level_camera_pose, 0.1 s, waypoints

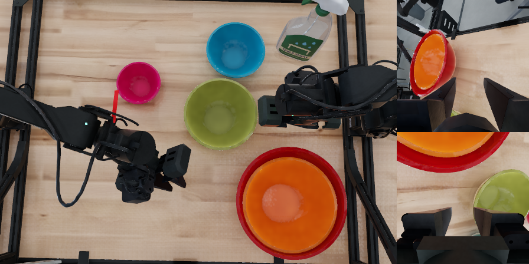R 199 785 170, -29 96 0, -96 -29 -1, 35. L -46 755 23, 63 64 -44, -76 62 -18, 36. Camera 929, 1 98 18, 100 -1 0
R550696293471596500404471499035 L489689256563564456424562482036

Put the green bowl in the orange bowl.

R542702301469595501405469501036 L476689261563565457424562482036
